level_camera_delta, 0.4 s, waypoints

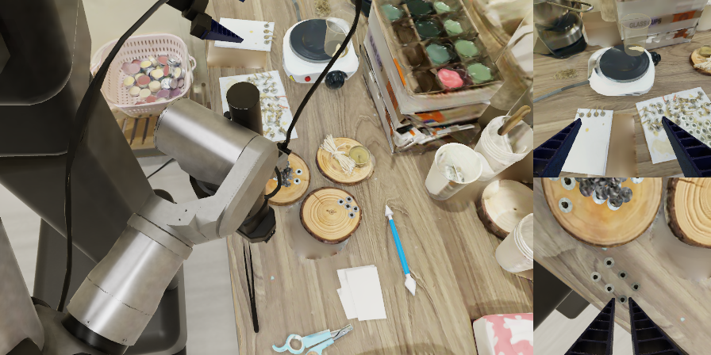R -33 670 253, 8 99 12, 80 0 -60, 19. L -47 569 637, 83 56 -1, -2 2 -100, 103. Camera 682, 0 88 47, 100 0 0

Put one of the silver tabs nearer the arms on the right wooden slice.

R500500501500500500485
